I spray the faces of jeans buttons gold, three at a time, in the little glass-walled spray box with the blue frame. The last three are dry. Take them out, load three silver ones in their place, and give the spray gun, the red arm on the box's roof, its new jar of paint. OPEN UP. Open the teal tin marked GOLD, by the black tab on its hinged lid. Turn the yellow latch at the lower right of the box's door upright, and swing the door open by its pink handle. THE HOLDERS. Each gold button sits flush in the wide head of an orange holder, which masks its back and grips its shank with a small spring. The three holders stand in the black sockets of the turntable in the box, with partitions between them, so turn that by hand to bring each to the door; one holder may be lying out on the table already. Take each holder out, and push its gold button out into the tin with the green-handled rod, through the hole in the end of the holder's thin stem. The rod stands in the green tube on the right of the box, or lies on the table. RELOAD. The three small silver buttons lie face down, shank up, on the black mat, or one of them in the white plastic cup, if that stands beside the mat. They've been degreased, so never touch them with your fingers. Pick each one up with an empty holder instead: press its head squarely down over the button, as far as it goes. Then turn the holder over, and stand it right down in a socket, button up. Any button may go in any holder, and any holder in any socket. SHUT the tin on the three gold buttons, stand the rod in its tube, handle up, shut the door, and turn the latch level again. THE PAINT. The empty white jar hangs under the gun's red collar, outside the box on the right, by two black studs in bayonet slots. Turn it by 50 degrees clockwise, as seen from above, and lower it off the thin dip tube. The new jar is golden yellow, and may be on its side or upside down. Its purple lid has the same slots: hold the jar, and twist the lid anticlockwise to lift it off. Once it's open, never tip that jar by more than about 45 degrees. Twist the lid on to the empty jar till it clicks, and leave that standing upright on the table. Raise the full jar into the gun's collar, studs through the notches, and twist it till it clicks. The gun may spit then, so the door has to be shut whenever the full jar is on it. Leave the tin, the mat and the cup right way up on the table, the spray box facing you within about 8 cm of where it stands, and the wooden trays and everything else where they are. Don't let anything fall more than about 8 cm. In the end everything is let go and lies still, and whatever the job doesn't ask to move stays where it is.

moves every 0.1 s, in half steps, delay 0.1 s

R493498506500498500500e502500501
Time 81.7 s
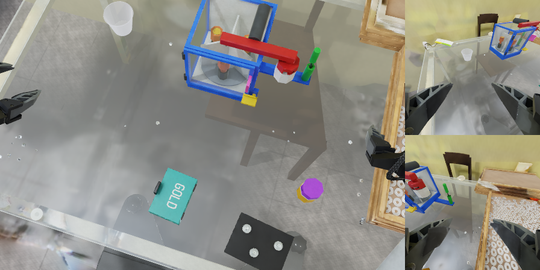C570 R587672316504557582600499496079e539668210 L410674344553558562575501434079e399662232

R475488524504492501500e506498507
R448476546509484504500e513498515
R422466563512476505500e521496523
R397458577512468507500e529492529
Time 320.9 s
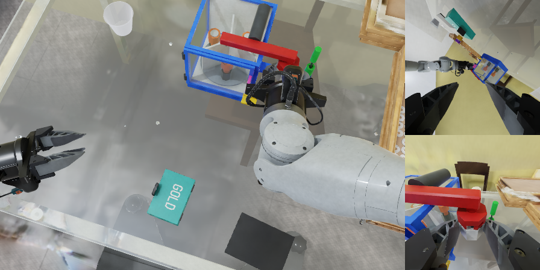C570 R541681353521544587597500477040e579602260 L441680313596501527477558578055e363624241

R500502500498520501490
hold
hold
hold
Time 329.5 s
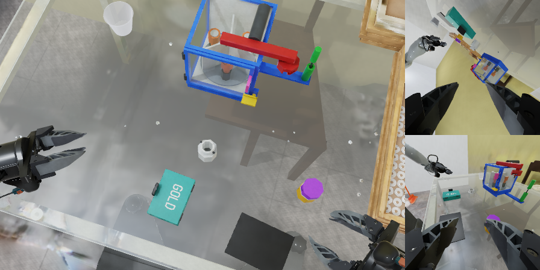C570 R551683273434545560567500575056e594576212 L442679314596500530476559577055e364625240

L559478533480468464500e518538484
L572476540469462455500e525550485
L582480539459460449500e531556485
L594488532449464446500e539562489
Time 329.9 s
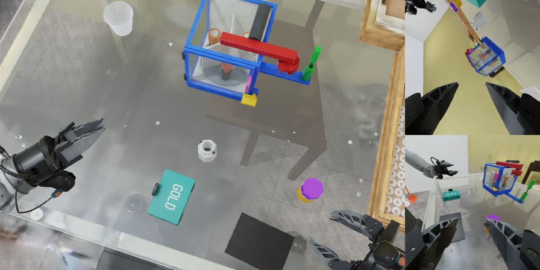C570 R551683273434545560567499575056e594576212 L452676323582484555476578558055e368633238

L608498522439470445500e546566493
L623504503432480444500e549564499
L638506480431492447500e551562504
L649504460433502452500e553556510
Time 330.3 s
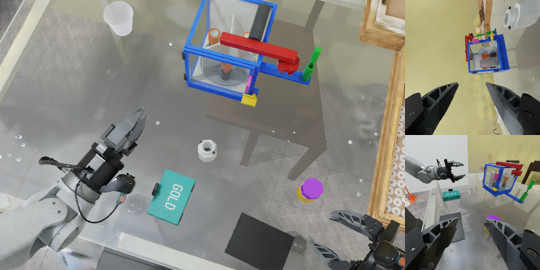C570 R551683273434545560567499575056e594576212 L473677327562488578503599513055e377645236

L646496444436510458500e549548511
L634486435447516465500e543538513
L604482442462516475500e534528511
L564484461479510485500e521516507
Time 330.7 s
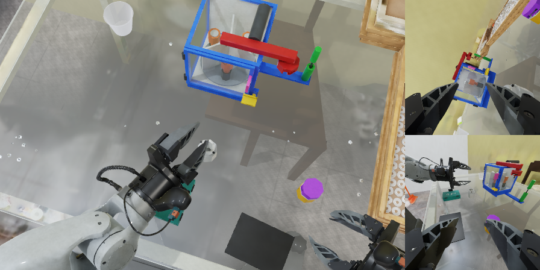C570 R551683273434545560567499575056e594576212 L500678317566505575528591469055e385654238

L527492484492504494500e509508504
L507498496
hold
hold
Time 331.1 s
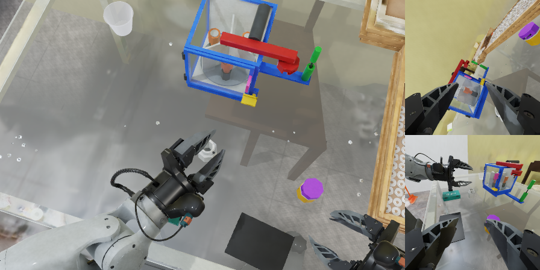C570 R551683273434545560567499575056e594576212 L505677313568507573531588463055e388656239

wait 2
L502500501e501502502
L507504504495500497500e504504507
L513508509488500495500e510508514
L520510513484500494500e515510523
L527512515481500493500e519512532
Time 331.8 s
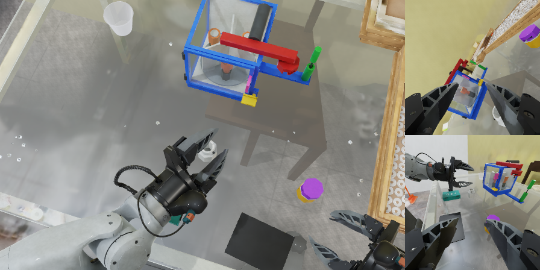C570 R551683273434545560567499575056e594576212 L507678314568510572533584457055e389657241

L535514515479500491500e523514539
L542516515474502491500e527514544
L551518511470504490500e529512550
L556518507469506492500e532510555
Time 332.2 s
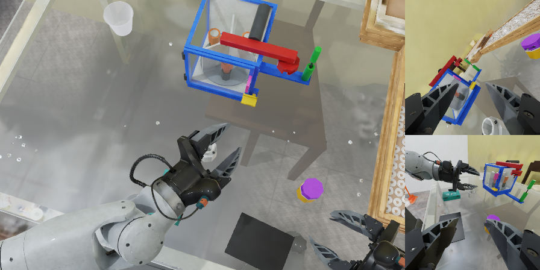C570 R551683273434545560567499575056e594576212 L515682317570519569538572442055e393659249

L562518499467508493500e534508561
L563516495467510495500e537502564
L565516488468512497500e537498566
L565514480466514499500e538494568
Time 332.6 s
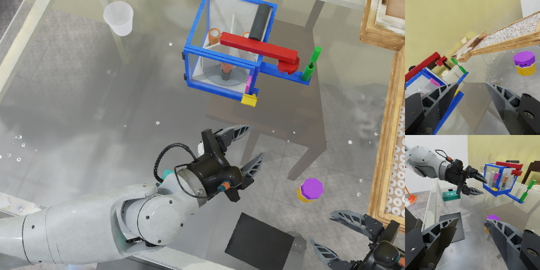C570 R551683273434545560567499575056e594576212 L525686316574531560538555425055e399661259

L563512472467516501500e538488568
L560510469468518503500e538484568
L552510465471518506500e537480564
L544508465473516508500e536476561
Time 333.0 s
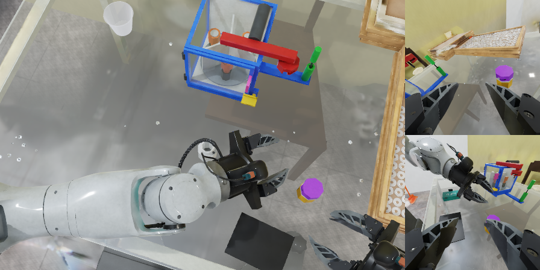C570 R551683273434545560567499575056e594576212 L539691309580547539527530408055e408658274

L537506461474516510500e533474557
L529504463476516511500e530472554
L522502467480514510500e526470549
L515502471482512509500e522472542
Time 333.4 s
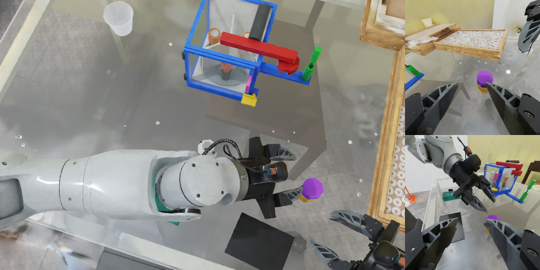C570 R551683273434545560567499575056e594576212 L546692300579558519515512402055e414653285

L509502474486512508500e520476534
L507502481490508507500e516480527
L503502489491506507500e514484519
L503500495495504504500e508490512
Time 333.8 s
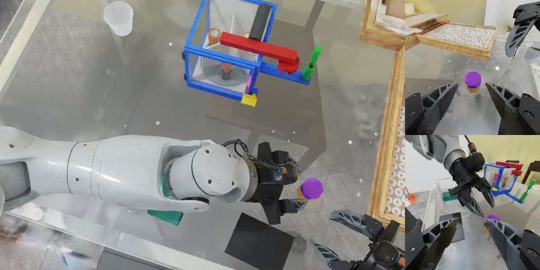C570 R551683273434545560567499575056e594576212 L548693294577564506507501400055e418649291

Le504496505
hold
hold
hold
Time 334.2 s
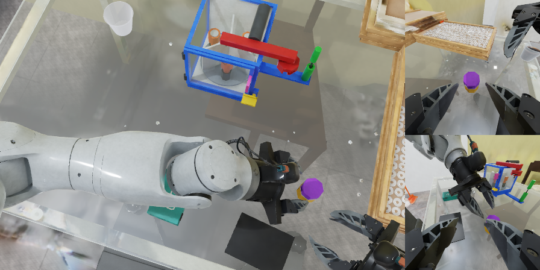C570 R551683273434545560567499575056e594576212 L548693294576564504506500400055e419648293

hold
L507510502502498501500
L515518502
L519522501500496500500
L519522503
L521522502
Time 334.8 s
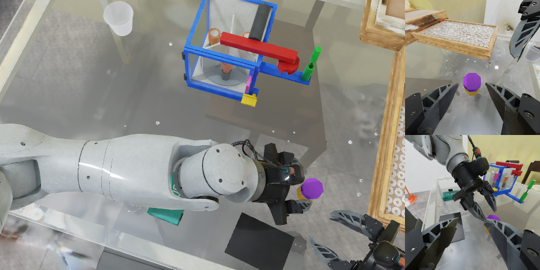C570 R551683273434545560567499575056e594576212 L551696294576565506508500400055e422649292

L515516500
L513514501
L515516502
L516516500
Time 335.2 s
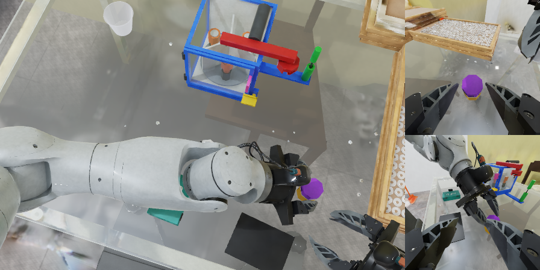C570 R551683273434545560567499575056e594576212 L555699295576565506508500400055e425650292

L508508500500500500460
L502502499500500500460
L501500502500500500460
L501500502500500500461
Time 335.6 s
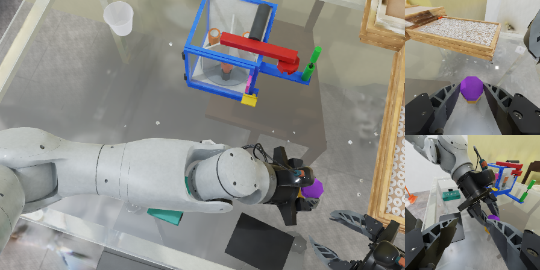C570 R551683273434545560567499575056e594576212 L556700294576565506508500400040e427650291

L501500502500500500461
L500500500500500500461
L500460500
L500420500
L504432505
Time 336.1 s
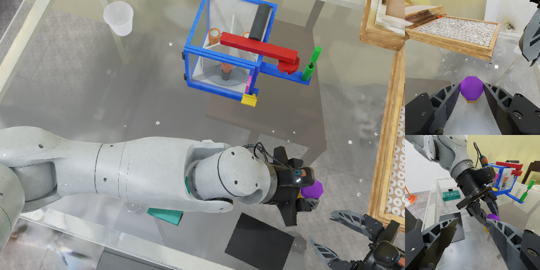C570 R551683273434545560567499575056e594576212 L556697294575566505508500400040e427650292

L504472505
L497500505
hold
hold
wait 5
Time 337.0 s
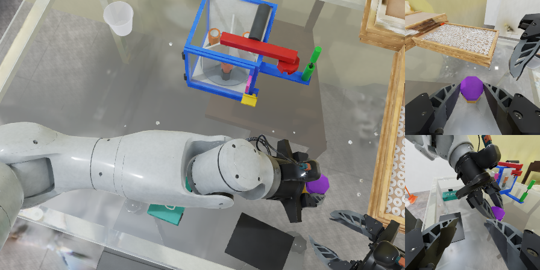C570 R551683273434545560567499575056e594576212 L556691295576565506508500400040e427649293

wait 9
Le498498501
L498498507499502498490e495496504
L496496514499506496490e490490509
L491496526499508496490e485484513
L486494537499510496490e480480516
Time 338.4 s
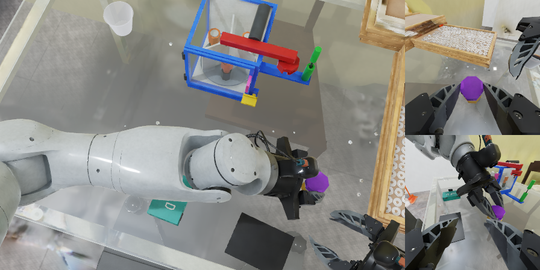C570 R551683273434545560567499575056e594576212 L556690296577563502504499400040e425647294

L481490543498512494490e476474519
L474486547498514494490e472470520
L466482549500516494490e469468521
L459478553503518495490e466464520
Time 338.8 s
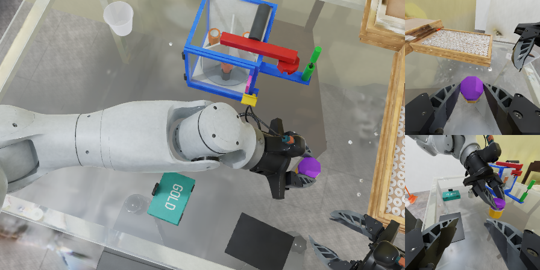C570 R551683273434545560567499575056e594576212 L551687302580560493493497400040e420642298

L451476553503520497490e466462518
L442472554503522497490e465460516
L431472551504524499490e463460515
L422474549504524501490e464460512
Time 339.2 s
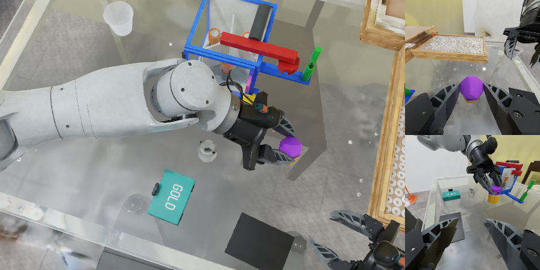C570 R551683273434545560567499575056e594576212 L540682311579557479476498403040e413634301

L419474544505522503490e465462508
L416476542505522505490e467464507
L417476536506522507490e470466504
L418480533504518507490e471470502
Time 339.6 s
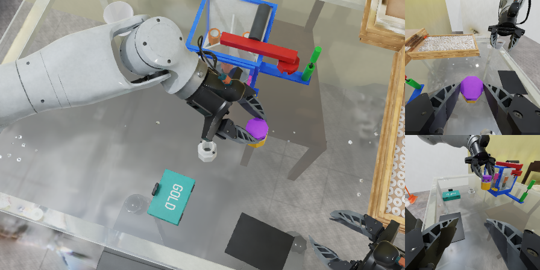C570 R551683273434545560567499575056e594576212 L524677318573560467458500409040e406627303

L427482527504514507490e475474501
L438486524504512507490e481480499
L455488517503510503490e487484499
L474494511e492490500
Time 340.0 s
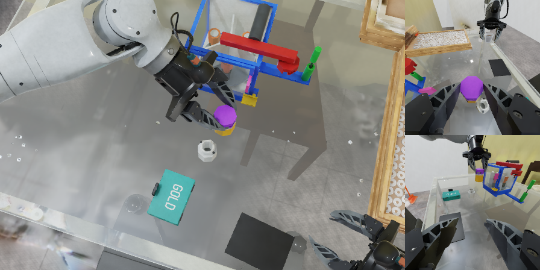C570 R551683273434545560567499575056e594576212 L509673322566564460448500414040e402622303

L487500506e496496499
L496502499
hold
hold
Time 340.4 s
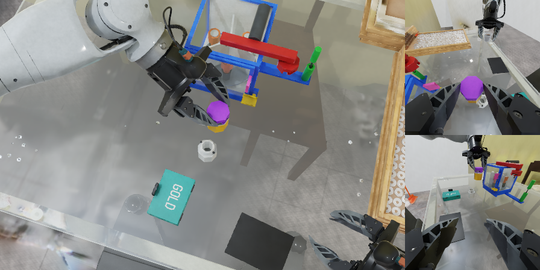C570 R551683273434545560567499575056e594577212 L507673323565564460447501415040e400621303

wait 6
R502502501e502504493
R506506507501502498500e504514476
R511512516503504497500e507530452
R508514527506506498500e509552435
R502518543506508500500e507574428
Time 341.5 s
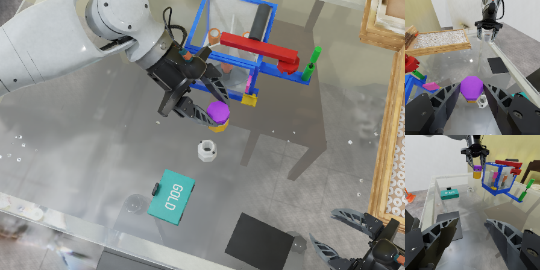C570 R552685274435546561567498574056e595581206 L507673323565564460447501415040e400621303

R489518557507506502500e501596431
R473514574508502506500e496616443
R451506591509498510500e491632467
R430494607510494512500e484638496
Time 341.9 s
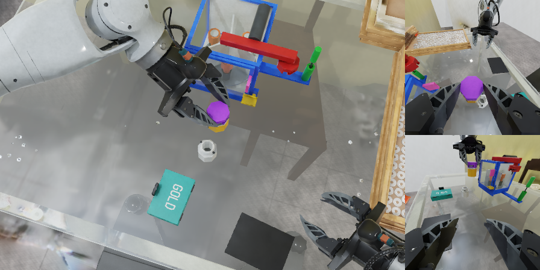C570 R548690285435543563569498572056e595600194 L507673323565564460447500415040e400621303

R412480614510490514500e478636525
R398464616510486514500e472626549
R390452610508482512500e469610569
R394444596507482509500e468586578
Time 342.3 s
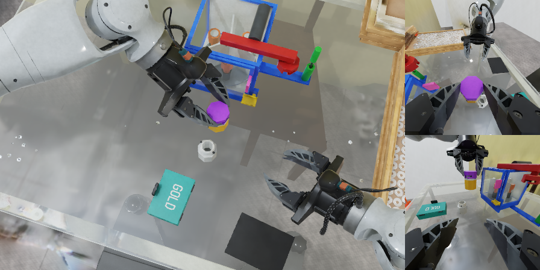C570 R530687306427536558563500578056e591625199 L507673323565564460447500415040e400621303

R405444577506484507500e471562575
R424452555505486505500e476542563
R453470532503490503500e485524542
R481486514e493510519
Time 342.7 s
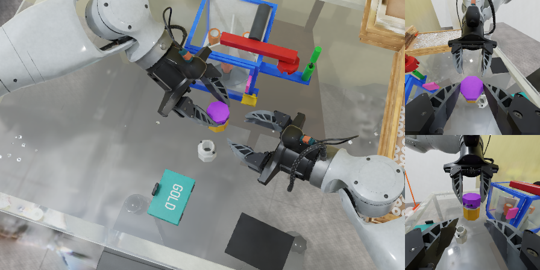C570 R514678318420531552555500584056e586637211 L507673323565564460447500415040e400621303

R495498504
hold
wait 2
R486506508
R475510515
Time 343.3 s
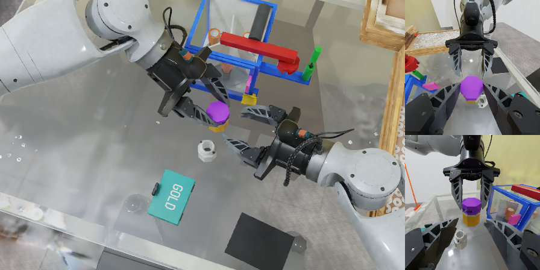C570 R512677320419530551553500585056e585639214 L507673323565564460447500415040e400621303

R471510514499500498500
R484506509
R488502508
R486504508
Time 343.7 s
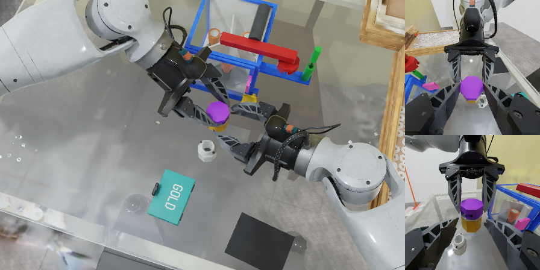C570 R508678323420531550553500585056e583641216 L507673323565564460447500415040e400621303

R486506508
R487506506
R490506507
R489504505
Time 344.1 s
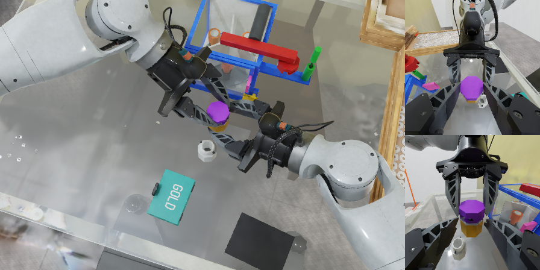C570 R505679324420531550553500585056e582643218 L507673323565564460447500415040e400621303

R491504507498500499500
R493504504
R495502504500500500460
R498502501500500500460
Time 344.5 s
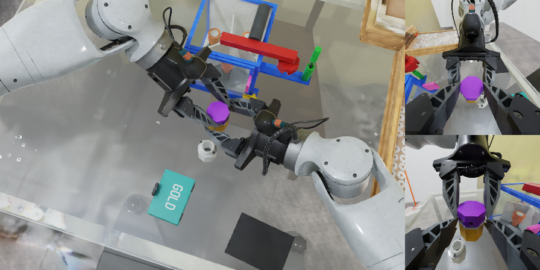C570 R504680325420532550553500585049e581643219 L507673323565564460447500415040e400621303

R498502501500502500460
R500500500500502500461
R499500498500500500461
R499500498500500500461
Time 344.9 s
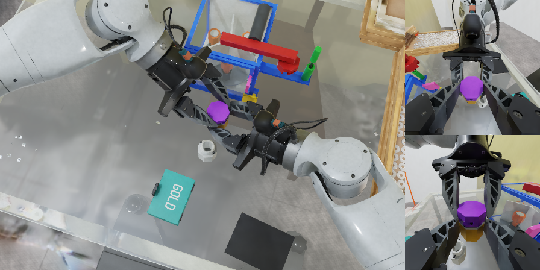C570 R503680325420532551553500585040e581644219 L507673323565564460447500415040e400621303

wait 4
R501500502500502500490 L500500500501498502490
R501500502500506500490 L500500500501494502490
R500500500500514500490 L501500502500488500490
R502500499500518500490 L500500500500482500490
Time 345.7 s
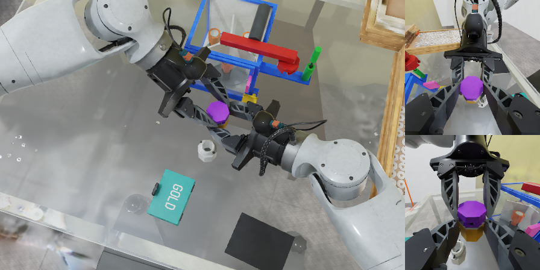C570 R503680325422532553556500583040e581644218 L507673323566565462450500413040e399621302

R499500498500520500490 L500500500500480500490
R500500500500520500490 L501498498500480500490
R499500498500520500490 L501498498500478500490
R502498499500520500490 L501498498500480500490
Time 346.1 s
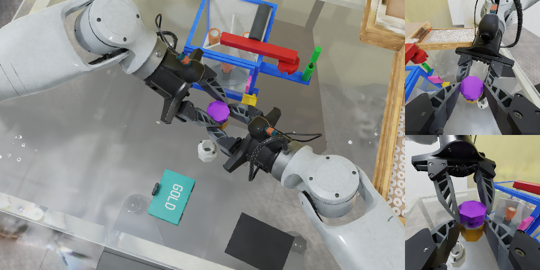C570 R504680326431532564568499573040e580645213 L507673324571565472464500407040e394622299

R499500498500520500490 L499498498500480500490
R499500498500522500490 L499498498500480500490
R499500498500520500490 L499500498500480500490
R500500500501520502490 L500500500500480500490
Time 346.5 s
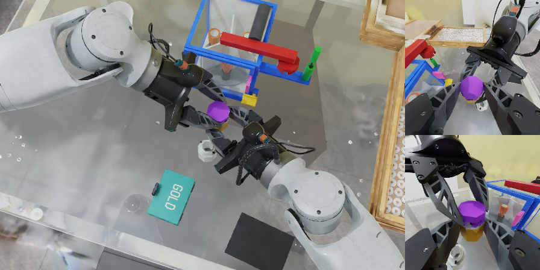C570 R504680326441533574578499562040e579646209 L507673324574565483478500402040e390622296

R498498501501516502490 L499500498500484500490
R498500499500512500490 L498500499500488500490
R498498501500506500490 L498498501500494500490
hold
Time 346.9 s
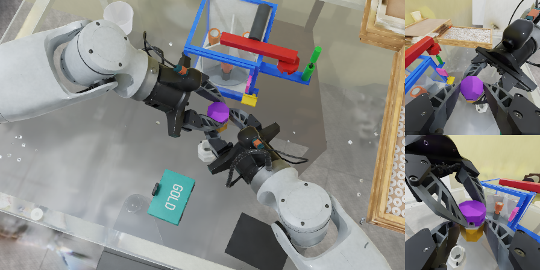C570 R504680326449532580584499554040e577648207 L507673324576565491488500401040e387623293

hold
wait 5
L500496500
L500492500
L502492499
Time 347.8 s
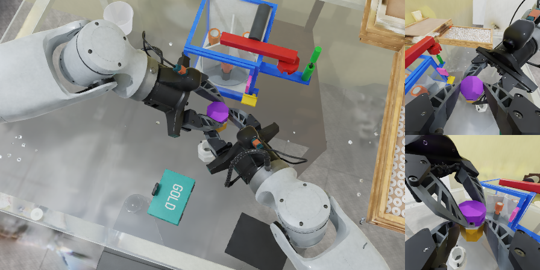C570 R504680326449532580584499554040e577648207 L507673324576565491489500401040e387623293

L502490499
L502490499
L502490499
L500490500
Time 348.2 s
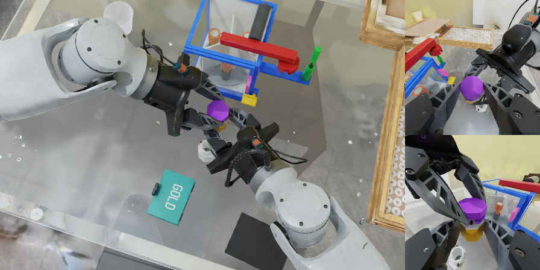C570 R504680326449532580584499554040e577648207 L507671324575565492489500401040e387623293

L500488500
L502490499
L502494499
hold
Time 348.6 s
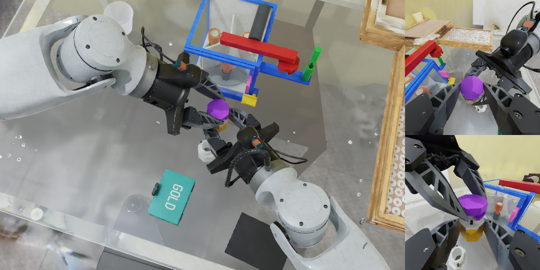C570 R504680326449532580584499554040e577648207 L507670324576565491489500401040e387622294

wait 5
L500486500
L501472502
L501478502
L501492502
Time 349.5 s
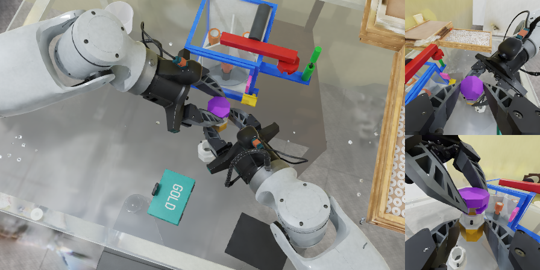C570 R504680326449532580584499554040e577648207 L507666324576565491489500401040e387621294

hold
hold
R523506500502516499490
R546510500502530499490
R550512494501534502490
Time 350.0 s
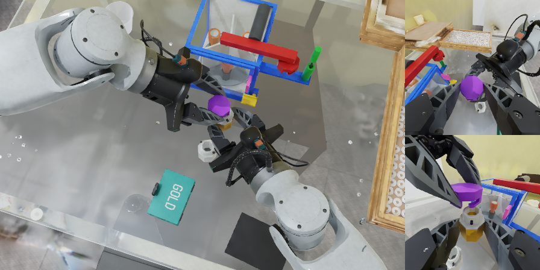C570 R508681326457532584589498546040e576649205 L507666324576565491489500401040e387621294

R551512498501534502490
R550512509501532502490
R550510517501530502490
R552510529502528501490
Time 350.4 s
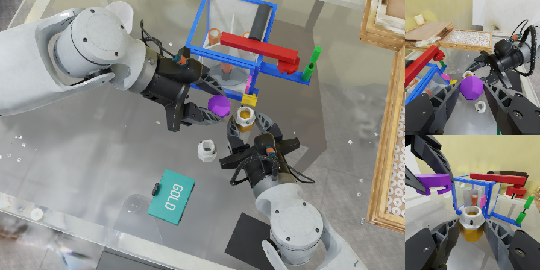C570 R519683328478532592597498523040e573651201 L507666324576565491489500401040e387621294

R548510536502524501490
R547508543502522501490
R548502547502522501490
R548504547501522502490
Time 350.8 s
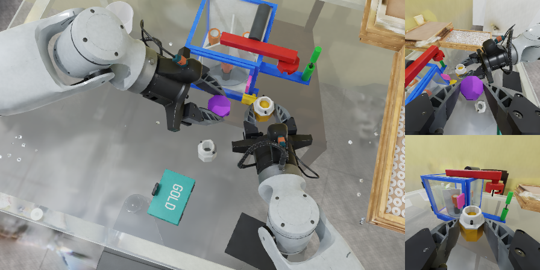C570 R528685334493531595600499508040e569655202 L507666324576565491489500401040e387621294

R546504545501522502490
R527500528502514499490
R516502529502508499490
R516508535500506500490
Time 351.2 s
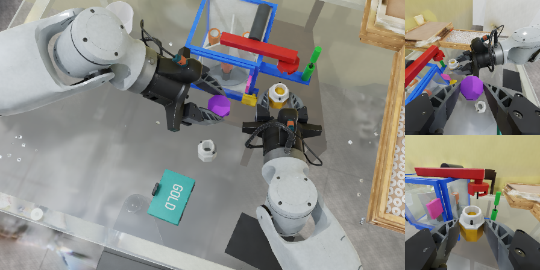C570 R537687342506530595600499493040e564659208 L507666324576565491489500401040e387621294

R517506537500506500490
R508502521
R503502518
R502504520
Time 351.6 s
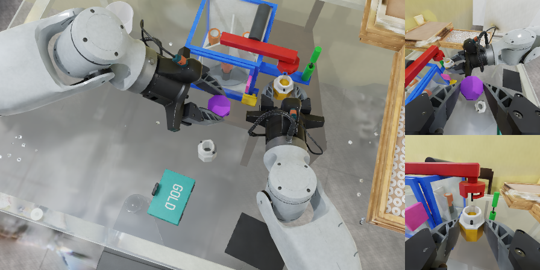C570 R540688347510531595599499490040e562660213 L507666324576565491489500401040e387621294

R500502521
R497502518
R496502514
R497502513
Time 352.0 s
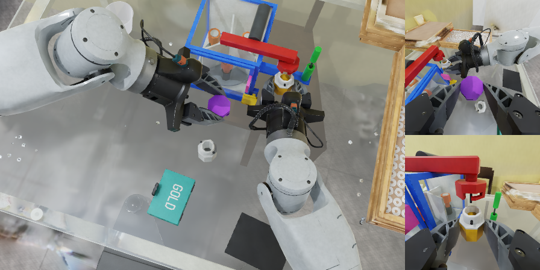C570 R541689351510531595599499490040e561660216 L507666324576565491489500401040e387621294

R497500513
R497500513
R496500509
R495500505
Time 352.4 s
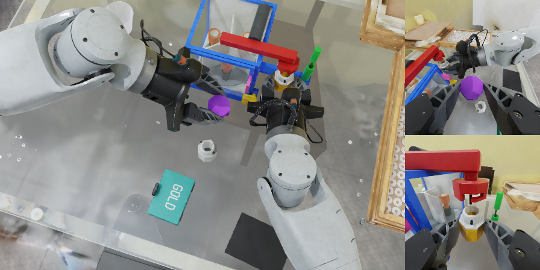C570 R541690353510531595599499490040e560661218 L507666324576565491489500401040e387621294

R495498504
R494496502
R496496501
R496498501
R496498501
